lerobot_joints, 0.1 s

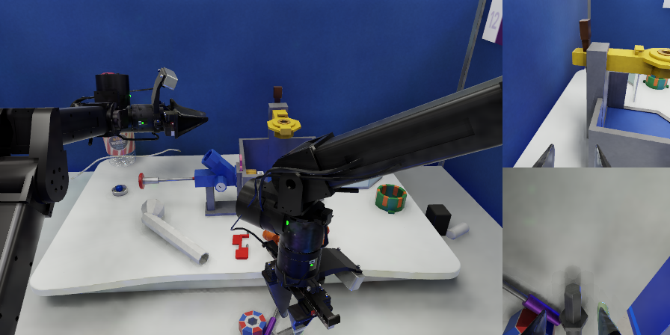R joints 50 99 68 -57 -2 120, 190 -58 -12, -4 4 -100, -94 -35 2, 33. L joints -3 143 127 -1 70 18, 590 83 154, 23 -97 -9, -97 -23 0, 28. Camera -209 29 465, 88 -6 -48, -7 -100 0
{"right_j1.pos": 50.4, "right_j2.pos": 99.5, "right_j3.pos": 68.2, "right_j4.pos": -56.6, "right_j5.pos": -1.6, "right_j6.pos": 119.5, "right_grip.pos": 37, "left_j1.pos": -3.1, "left_j2.pos": 142.7, "left_j3.pos": 126.8, "left_j4.pos": -0.7, "left_j5.pos": 70.2, "left_j6.pos": 17.8, "left_grip.pos": 32}

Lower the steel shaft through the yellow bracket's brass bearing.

{"right_j1.pos": 50.5, "right_j2.pos": 100.3, "right_j3.pos": 66.8, "right_j4.pos": -54.6, "right_j5.pos": -1.6, "right_j6.pos": 119.4, "right_grip.pos": 38, "left_j1.pos": -3.1, "left_j2.pos": 142.7, "left_j3.pos": 126.8, "left_j4.pos": -0.7, "left_j5.pos": 70.2, "left_j6.pos": 17.8, "left_grip.pos": 33}
